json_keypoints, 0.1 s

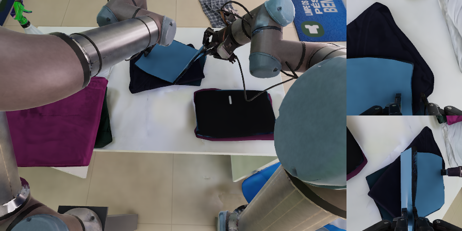R 621 -96 135, 29 51 -81, 43 68 59, 10. L 688 156 54, 3 4 -100, 50 86 5, 31. Camera 76 -3 749, 41 3 -91, 3 -100 -2
{"right": {"points": [585.9, -156.9, 231.6, 614.6, -105.8, 125.9, 627.4, -85.6, 143.2]}, "left": {"points": [684.9, 150.4, 173.7, 701.3, 177.8, 55.2, 675.5, 133.7, 52.5]}}

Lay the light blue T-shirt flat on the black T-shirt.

{"right": {"points": [585.8, -156.8, 231.8, 616.6, -102.4, 128.8, 625.2, -88.8, 140.6]}, "left": {"points": [684.2, 150.2, 168.7, 700.4, 177.8, 50.2, 674.5, 133.6, 47.5]}}
